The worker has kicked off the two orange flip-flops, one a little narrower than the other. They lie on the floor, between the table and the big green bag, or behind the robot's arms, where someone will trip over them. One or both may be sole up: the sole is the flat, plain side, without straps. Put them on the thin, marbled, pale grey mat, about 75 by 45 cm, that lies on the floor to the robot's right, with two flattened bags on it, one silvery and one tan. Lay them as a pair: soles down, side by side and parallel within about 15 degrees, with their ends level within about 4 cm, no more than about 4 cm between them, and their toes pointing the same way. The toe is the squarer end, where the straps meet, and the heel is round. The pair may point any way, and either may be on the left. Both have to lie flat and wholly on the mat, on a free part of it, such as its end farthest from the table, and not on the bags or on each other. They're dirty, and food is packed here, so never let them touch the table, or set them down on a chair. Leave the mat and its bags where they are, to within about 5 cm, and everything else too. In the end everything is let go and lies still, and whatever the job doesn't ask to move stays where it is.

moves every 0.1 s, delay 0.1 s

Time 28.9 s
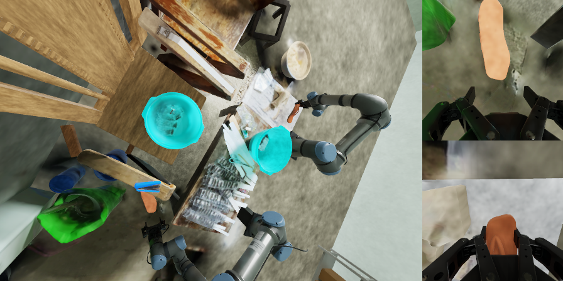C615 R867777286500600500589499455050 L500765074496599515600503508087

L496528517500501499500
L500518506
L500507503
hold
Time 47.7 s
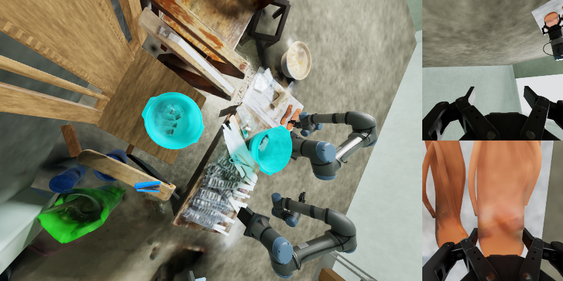C615 R867796235503600504586500450080 L810696083589531534469485594088

R500509500
R501504500
R500500499
hold
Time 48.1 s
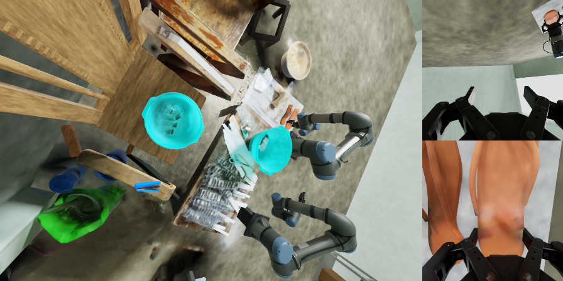C615 R867798236503600504586500450080 L810696083589531534469485594088

hold
R500500499500500500514
R500500499500500500508
R499500499500500500508
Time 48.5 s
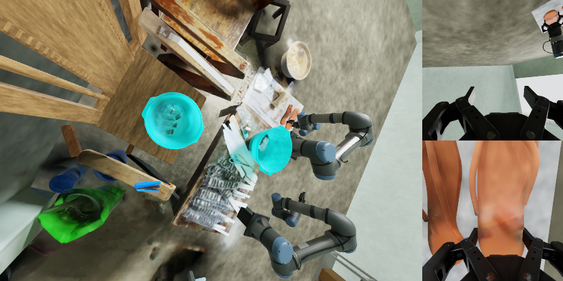C615 R867798236503600504586500450084 L810696083589531534469485594088

hold
hold
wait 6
R500489500
R500478500
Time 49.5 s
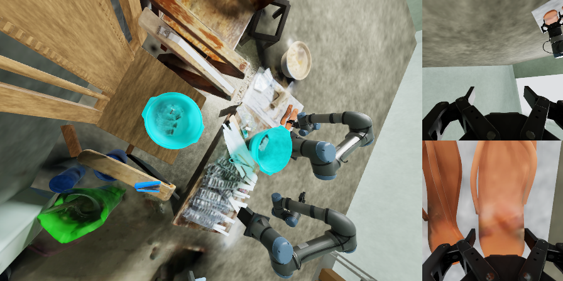C615 R867797235503600504586500450088 L810696083589531534469485594088

R501460501
R502452501
R502444501
R501444501
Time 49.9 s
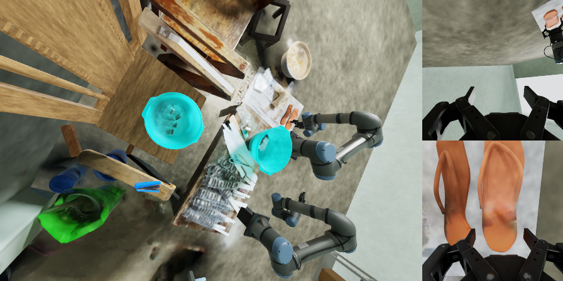C615 R867782235503600504586500450088 L810696083589531534469485594088

R501447501
R501452500
R501462501
R501470500
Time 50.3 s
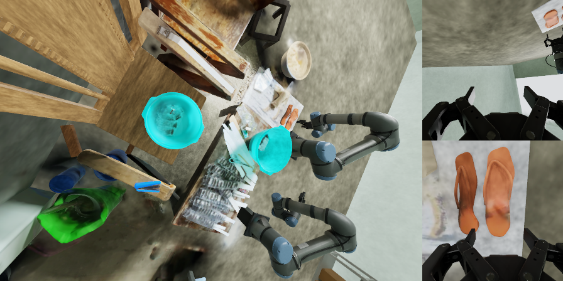C615 R867765235503600504586500450088 L810696083589531534469485594088

R501484500
R501493500
hold
hold
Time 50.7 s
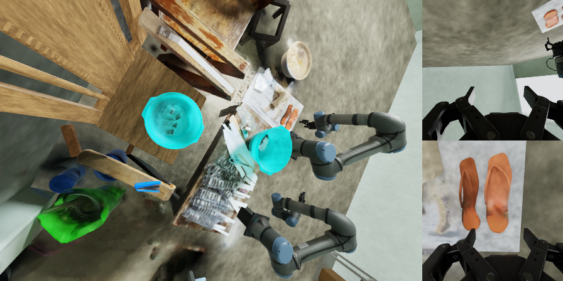C615 R867761236503600504586500450088 L810696083589531534469485594088

hold
hold
hold
hold
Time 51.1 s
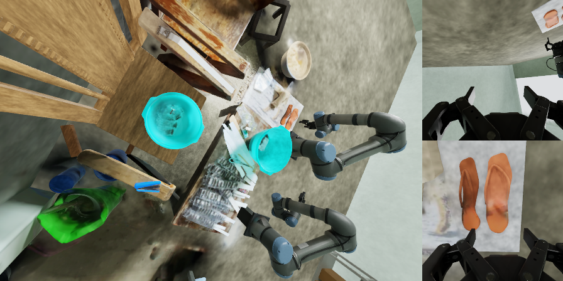C615 R867761235503600504586500450088 L810696083589531534469485594088

hold
hold
hold
hold
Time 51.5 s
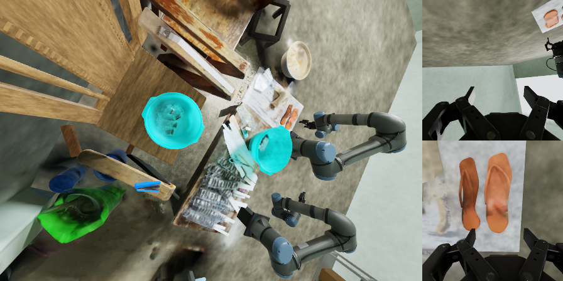C615 R867761235503600504586500450088 L810696083589531534469485594088

hold
hold
hold
hold
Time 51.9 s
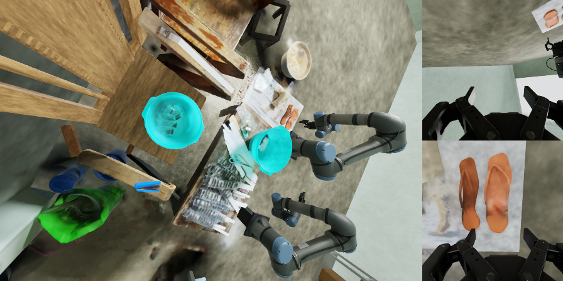C615 R867761235503600504586500450088 L810696083589531534469485594088

done
